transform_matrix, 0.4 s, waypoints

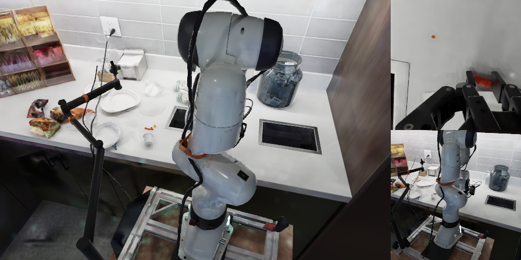R 338 50 14, 1 1 -100, -97 -23 -1, 27. Camera -397 -75 877, 68 21 -71, 29 -96 0
matrix: 0.228 -0.974 0.006 0.338 -0.974 -0.228 0.008 0.050 -0.007 -0.008 -1.000 0.014; gripper: 0.027

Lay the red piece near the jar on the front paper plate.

matrix: 0.225 -0.974 -0.007 0.333 -0.972 -0.223 -0.076 0.055 0.073 0.023 -0.997 0.037; gripper: 0.001
